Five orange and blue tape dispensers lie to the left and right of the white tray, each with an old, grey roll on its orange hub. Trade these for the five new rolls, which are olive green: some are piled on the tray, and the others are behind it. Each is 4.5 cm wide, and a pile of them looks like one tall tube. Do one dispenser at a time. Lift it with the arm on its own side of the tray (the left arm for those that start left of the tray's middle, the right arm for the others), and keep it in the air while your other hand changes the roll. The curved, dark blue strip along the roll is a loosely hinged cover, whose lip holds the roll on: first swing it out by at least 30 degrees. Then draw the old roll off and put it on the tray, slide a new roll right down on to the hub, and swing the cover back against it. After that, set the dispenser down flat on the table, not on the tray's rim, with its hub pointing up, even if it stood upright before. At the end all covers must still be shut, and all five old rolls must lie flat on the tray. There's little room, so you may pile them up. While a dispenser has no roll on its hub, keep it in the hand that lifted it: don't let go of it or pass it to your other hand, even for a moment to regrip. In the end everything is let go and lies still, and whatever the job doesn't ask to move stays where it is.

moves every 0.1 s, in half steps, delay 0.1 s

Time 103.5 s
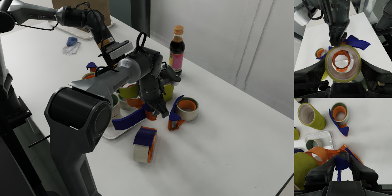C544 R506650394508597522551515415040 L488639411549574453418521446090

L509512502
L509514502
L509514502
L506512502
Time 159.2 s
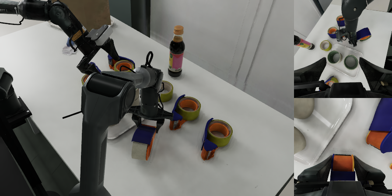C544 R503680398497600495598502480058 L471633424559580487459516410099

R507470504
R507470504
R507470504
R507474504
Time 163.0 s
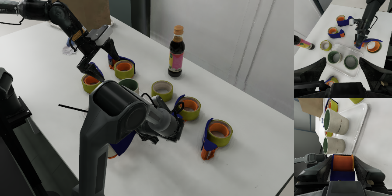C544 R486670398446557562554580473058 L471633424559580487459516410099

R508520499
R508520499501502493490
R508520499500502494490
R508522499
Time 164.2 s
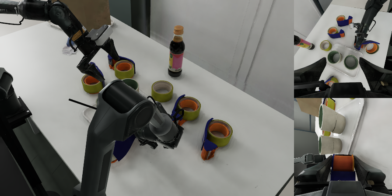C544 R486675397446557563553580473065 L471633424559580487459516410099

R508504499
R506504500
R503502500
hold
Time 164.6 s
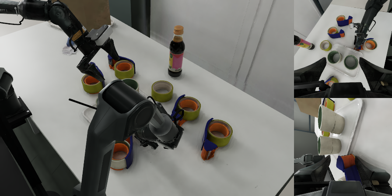C544 R487676397448557563554579473071 L471633424559580487459516410099

hold
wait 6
R504500498
R508500494
R519500487
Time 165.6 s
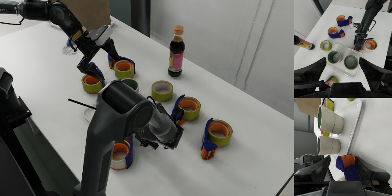C544 R487676397448558563555579472071 L471633424559580487459516410099

R529500483
R534500479
R534498479
R535498478502494501500
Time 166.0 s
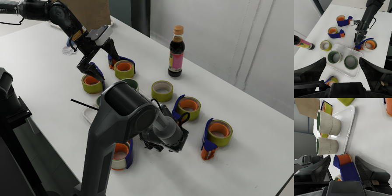C544 R491676395450559564555578471071 L471633424559580487459516410099

R535498478502494501500
R534484477501494496500
R534468477502492489500
R520456480503476473500
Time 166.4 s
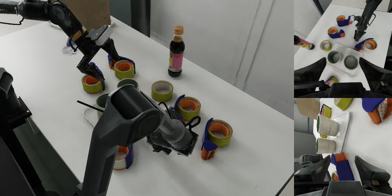C544 R498675391451559564557577472071 L471633424559580487459516410099

R508446485502460459500
R485460492495436445493
R466476497487416436493
R459488498484404430492
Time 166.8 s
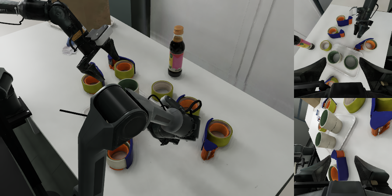C544 R501668389454568557575564484068 L471633424559580487459516410099

R463492500481400428495
R475492504483400426500
R482490508484400425500
R489490512484404427500
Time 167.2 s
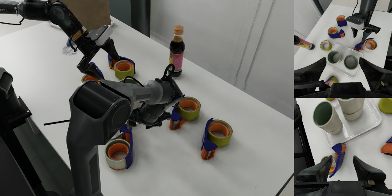C544 R493666390464591521590527535060 L471633424559580487459516410099

R494488516486406429500
R501488517489428443500
R505488515493446457500
R509488511496472475500
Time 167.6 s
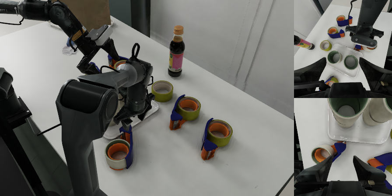C544 R490666392492600503567503574060 L471633424559580487459516410099

R511490509499486486500
R509492505499496492500
R506494505
R506494505
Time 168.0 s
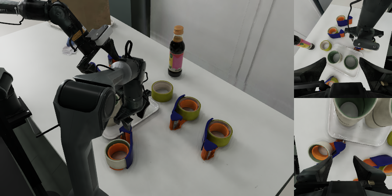C544 R491665393498600501561500579060 L471633424559580487459516410099

R506494505
R505496504
hold
hold
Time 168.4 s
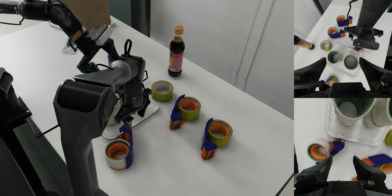C544 R491664393500600502560498580060 L471633424559580487459516410099

hold
hold
hold
R490502502500490500500
R482502505500480500500
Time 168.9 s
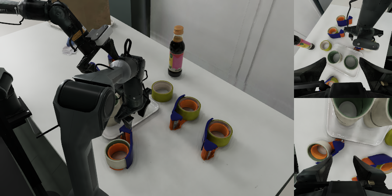C544 R491664393500600502560498580060 L471633424559580487459516410099

R475502507498472499500
R474502509500470497500
R476502509500474497500
R481504507500478497500
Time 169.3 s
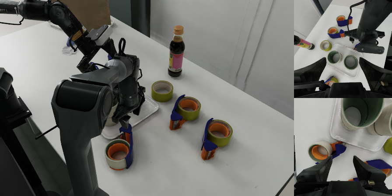C544 R487664394501600502550498587060 L471633424559580487459516410099

R488504505501484498500
R490504505501484498500
R489504506501482498500
R486504507501480498500
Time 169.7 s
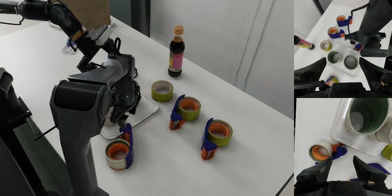C544 R485664395501600501542498591060 L471633424559580487459516410099

R488504505501484498500
R493504505500490500500
R497504503
R500504503
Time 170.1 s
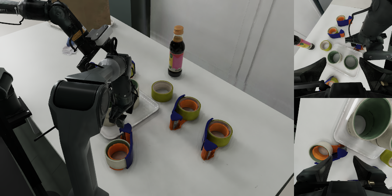C544 R483664395502600501536498593060 L471633424559580487459516410099

R502504504
R502504504
R500502503
hold
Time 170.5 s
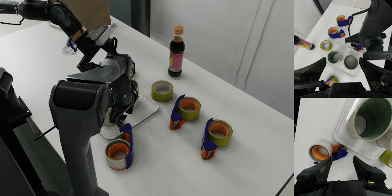C544 R483665395502600501535499594060 L471633424559580487459516410099

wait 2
R500510503
R500520503497500500500
R500540503494500500500
R500556500492500501500
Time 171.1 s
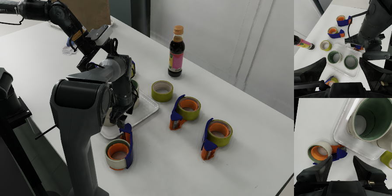C544 R483666396502600500534499594060 L471633424559580487459516410099

R500564497492500501500
R500566494492500501500
R501552493
R501538493
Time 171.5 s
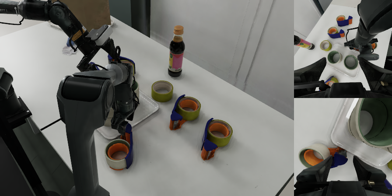C544 R483675397501600497534503594060 L471633424559580487459516410099

R499520492
R499512492
R499508492
R499506492
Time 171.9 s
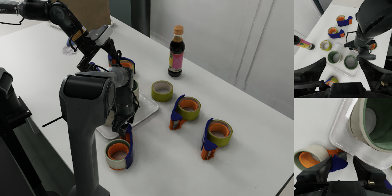C544 R483678397501600497534503594060 L471633424559580487459516410099

R499506492497500500460
R499506492497500500460
R499506492498500499460
R500504494498500499461
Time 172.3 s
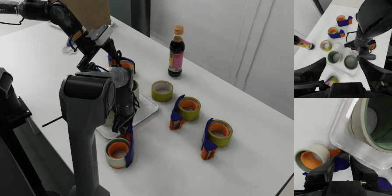C544 R483678396501600496534503594040 L471633424559580487459516410099

R500504494498500499461
R500504494498500499461
R500494494
R500484494
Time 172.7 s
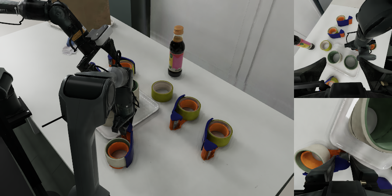C544 R483678396501600496534503594040 L471633424559580487459516410099

R500464494
R500444497
R500436500
R500436506
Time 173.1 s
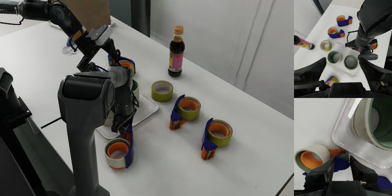C544 R483676395502600494534505594040 L471633424559580487459516410099

R502450510
R501462508
R501470508
R499472510
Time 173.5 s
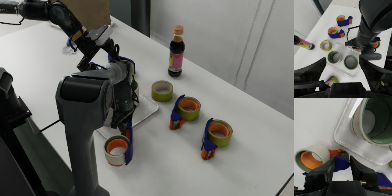C544 R483673395502600494534505594040 L471633424559580487459516410099

R501472511
R502472510
R501478508
R499486504
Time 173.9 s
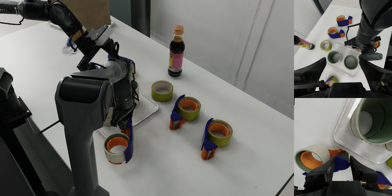C544 R483670396502600495534504594040 L471633424559580487459516410099

R499494502
hold
hold
hold
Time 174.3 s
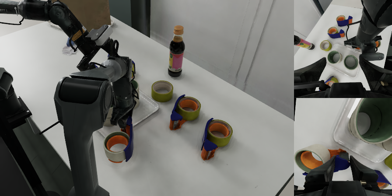C544 R483669396502600496534503594040 L471633424559580487459516410099

R503494505505512507490
R508488509508526512490
R521474519517554526490
R532460528525580538490
R542446537531600549490
R550436544535608554490
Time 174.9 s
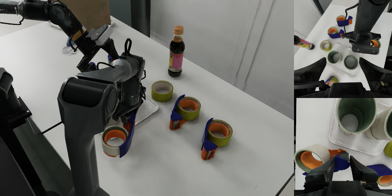C544 R487665398489599506559502581040 L471633424559580487459516410099

R558426549538610557490
R567418551538610560490
R577410549539608561490
R585402548541606563490
